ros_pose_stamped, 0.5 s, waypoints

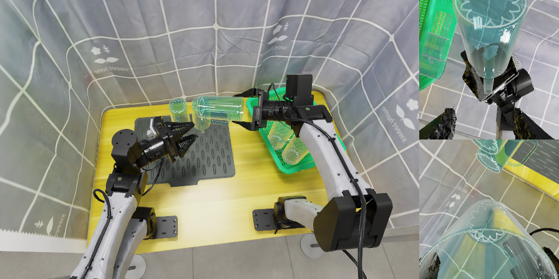R 297 -82 267, 37 85 -38, -82 11 -56, 74. L 224 57 275, 47 -88 -7, 31 10 94, 47. Camera -93 28 839, 45 -3 -89, -7 -100 0
right_pose: {position: {x: 0.2968, y: -0.0818, z: 0.2673}, orientation: {x: -0.651, y: 0.515, z: 0.140, w: 0.539}}
right_gripper: {position: 0.0743}
left_pose: {position: {x: 0.2237, y: 0.0571, z: 0.2753}, orientation: {x: 0.670, y: 0.290, z: 0.056, w: 0.681}}
left_gripper: {position: 0.0466}

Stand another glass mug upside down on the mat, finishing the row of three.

right_pose: {position: {x: 0.2972, y: -0.0827, z: 0.2664}, orientation: {x: -0.651, y: 0.516, z: 0.140, w: 0.539}}
right_gripper: {position: 0.0603}
left_pose: {position: {x: 0.2469, y: 0.0305, z: 0.2903}, orientation: {x: 0.657, y: 0.275, z: 0.072, w: 0.698}}
left_gripper: {position: 0.0460}
